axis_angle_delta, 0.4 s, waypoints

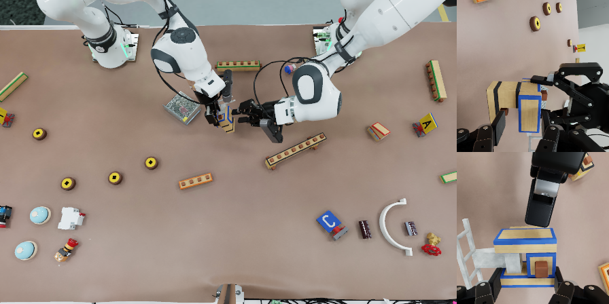R 378 -28 120, 22 22 -95, 98 -3 22, 64. L 387 50 147, -15 -86 -49, -18 -47 87, 48. Camera 861 37 1038, -35 -2 -94, -1 100 -2

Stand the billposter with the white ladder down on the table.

right position: -3.2 -3.7 5.1; rotation: -0.34 0.58 -0.74 11.9; gripper: 2.3
left position: -0.9 0.8 0.5; rotation: 0.79 -0.24 -0.57 1.9; gripper: 4.8
